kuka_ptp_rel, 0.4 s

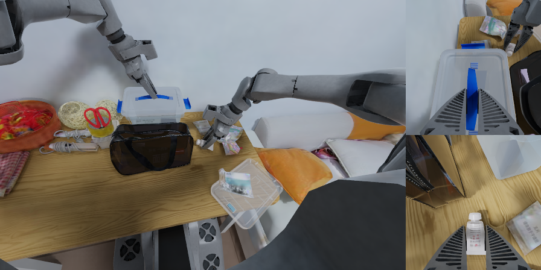R joints 6 -62 -101 -102 40 -39 39, 358 -189 33, 9 34 -94, 96 -28 -1, 41. L joints -21 12 107 -34 -42 16 -71, 527 28 200, 6 -39 -92, -100 -3 -5, 24. Base. Head -15 49. Camera -116 9 633, 64 -24 -73, -21 -97 13

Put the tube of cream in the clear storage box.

R: PTP_REL {A1 1.79, A2 -1.68, A3 0.10, A4 -1.78, A5 -0.21, A6 -1.14, A7 1.17}
R: GRIP(36.7)
L: GRIP(19.2)
